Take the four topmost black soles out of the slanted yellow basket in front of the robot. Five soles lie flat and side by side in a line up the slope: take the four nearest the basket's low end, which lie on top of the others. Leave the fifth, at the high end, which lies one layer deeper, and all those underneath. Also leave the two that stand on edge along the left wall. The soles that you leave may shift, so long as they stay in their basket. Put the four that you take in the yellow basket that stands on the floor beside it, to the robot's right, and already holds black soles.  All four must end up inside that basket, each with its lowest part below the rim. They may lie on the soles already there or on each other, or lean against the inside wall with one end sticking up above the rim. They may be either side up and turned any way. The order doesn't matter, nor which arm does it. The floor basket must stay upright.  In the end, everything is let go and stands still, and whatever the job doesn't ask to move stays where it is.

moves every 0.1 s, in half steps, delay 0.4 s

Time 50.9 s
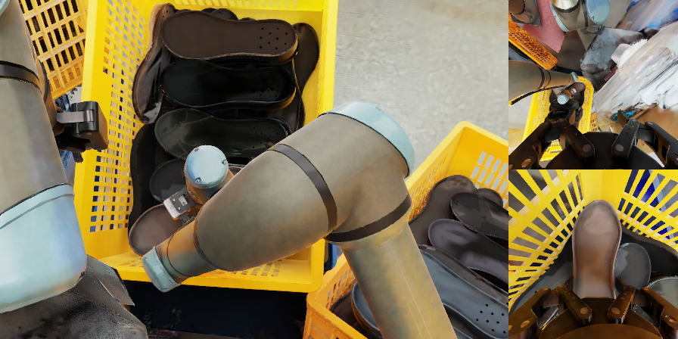C551 R471765443490591540444461573085 L446606344478588542403485481087

hold
hold
hold
hold
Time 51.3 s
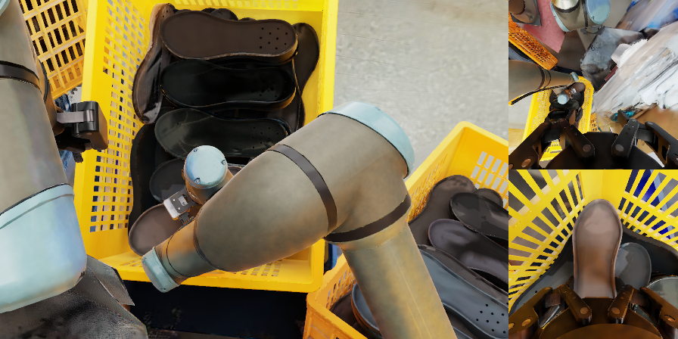C551 R471765443490591540444462573083 L446606344478588542403485481087

R500488500
R500476500
R500444500
R500420500
R508386488501498498490
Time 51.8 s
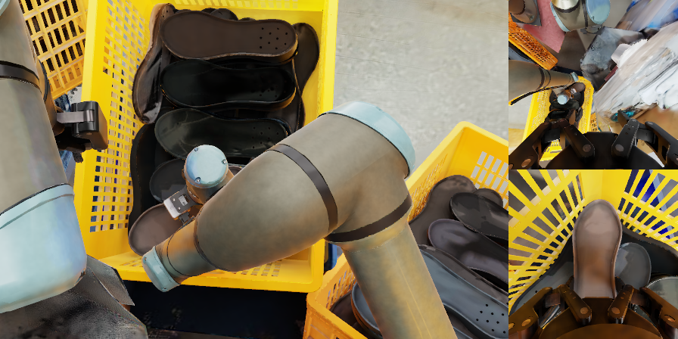C551 R471765443490591540444462573083 L446606344478588541403485481087

R517370476501496498490
R538368452500492494490
R550378437500488494490
R561386424499486491490
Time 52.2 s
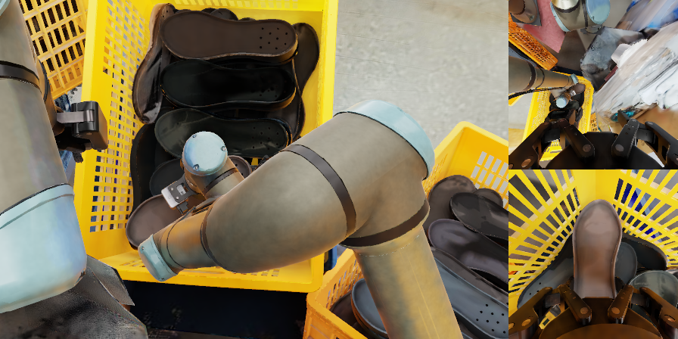C551 R471754443490591540444462573083 L446606344478588541403485481087

R559384423501486492490
R564388421499486491490
R567392420499484491490
R576402417497480490490
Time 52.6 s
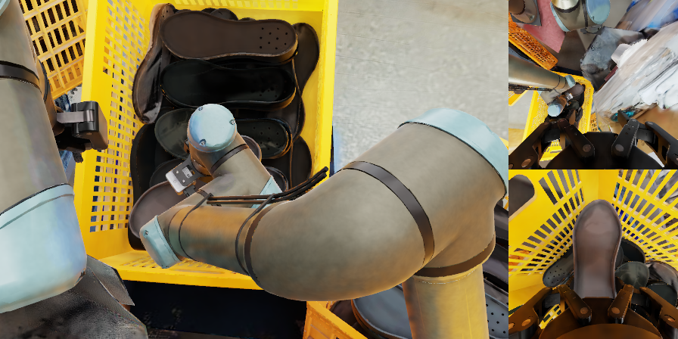C551 R478731434491592539438464570083 L446606344478588541403485481087

R583408415496478488490
R597426413494472487490
R605438412492468487490
R617466414488462485490
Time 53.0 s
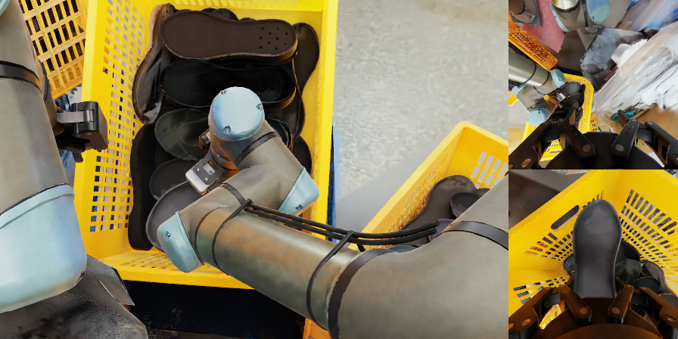C551 R490711419492592538430468564083 L446606344478588541403485481087

R621482416486458485490
R625514421484454486490
R628530426484452486490
R627554435482452485490
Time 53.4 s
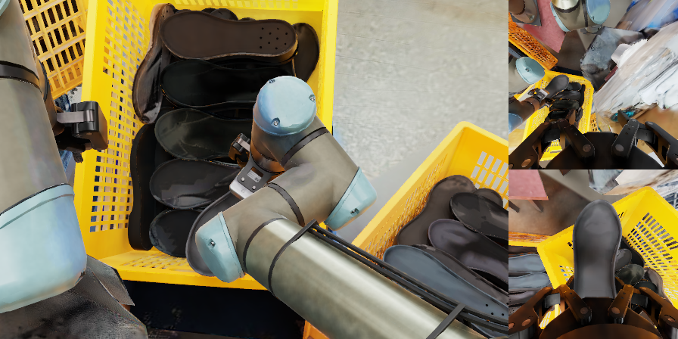C551 R508697403493594532417477551083 L446606344478588541403485481087

R625564440482452485490
R620580449480448484490
R619586453480446484490
R611600461479442482490
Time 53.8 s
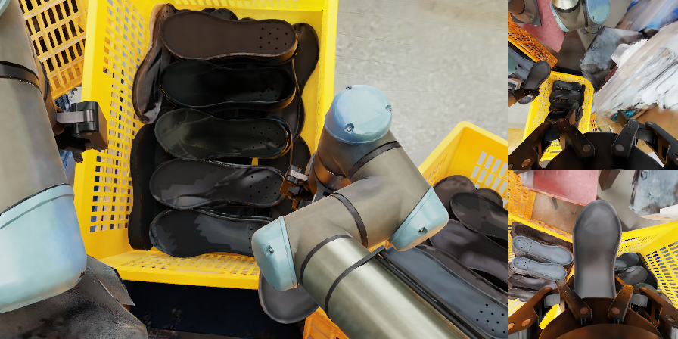C551 R530699389494598521404489526083 L446606344478588541403485481087

R608606466479442482490
R597618479478436479490
R591624488478434479490
R576632501480432480490
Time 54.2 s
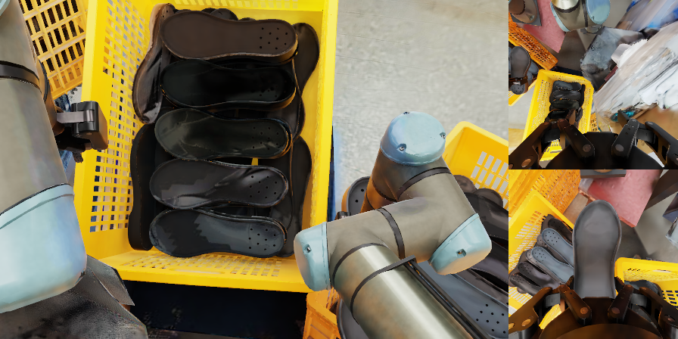C551 R552713380499600508400500493083 L446606344478588541403485481087

R567636509480432480490
R546638514483440483490
R534638516486448485490
R518616510493470491490
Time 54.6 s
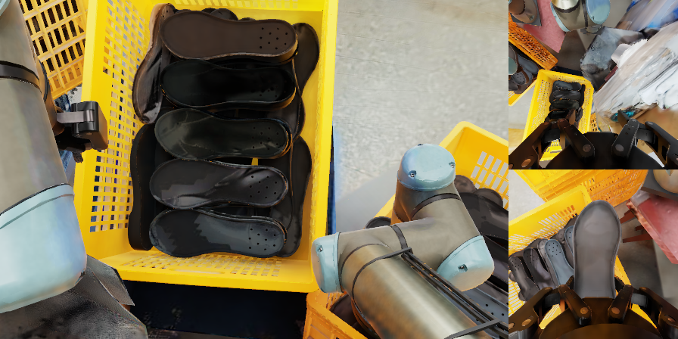C551 R570734377511599497412508454083 L446606344478588541403485481087

R509596505496486494490
R503560499
R501542498
R501518496
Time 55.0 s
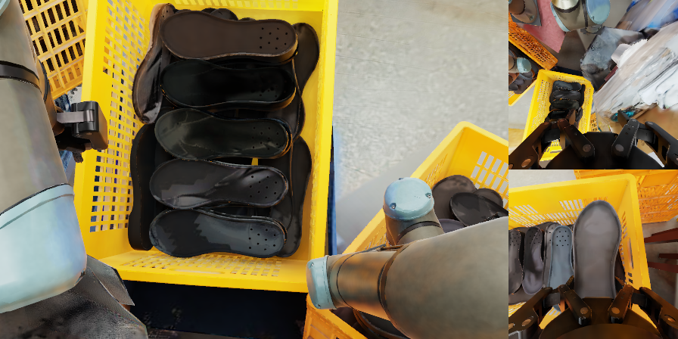C551 R578758380523597494435511425083 L446606344478588541403485481087

R501510496
R501502496
hold
hold
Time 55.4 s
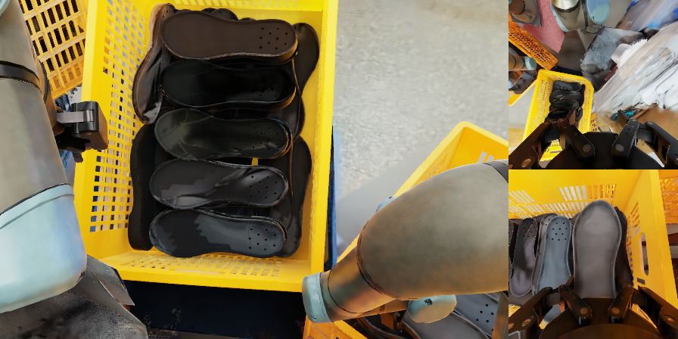C551 R578769380525597493438511422083 L446606344478588541403485481087

R501500498500500500514
R500500500500500500505
R497490501500500500505
R495478502
R487444506
